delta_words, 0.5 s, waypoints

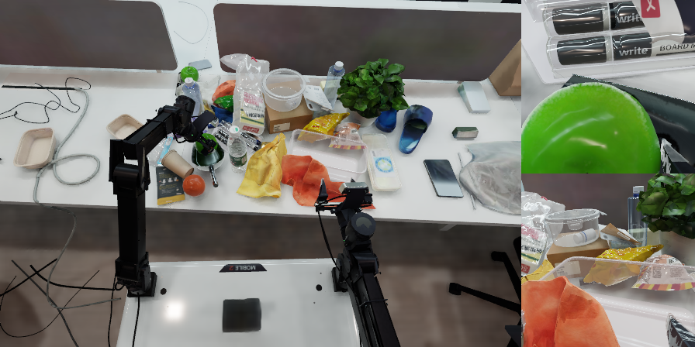R 235 757 437, -9 3 100, 99 10 9, 88. L -205 875 674, 30 92 27, 71 -2 -71, 88. Camera 925, 0 85 53, 100 -1 0

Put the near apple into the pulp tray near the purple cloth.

L right 3 down 11 away 3 ccw 1 close 41
